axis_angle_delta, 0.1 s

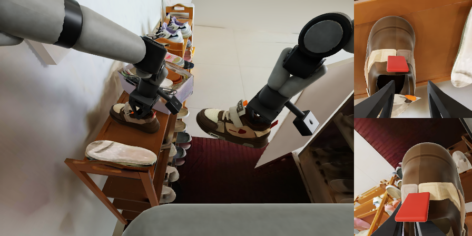R 404 -150 111, 23 5 -97, -69 71 -13, 12. L 472 187 73, -3 36 -93, -94 30 14, 39. Base. Camera 65 62 471, 69 2 -72, 0 -100 -2

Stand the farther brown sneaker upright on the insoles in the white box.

right position: 0.0 0.0 0.0; gripper: 0.0
left position: -0.2 0.6 -2.0; rotation: 0.06 0.98 0.19 0.3; gripper: 3.9
base: 0.0 0.0 0.0
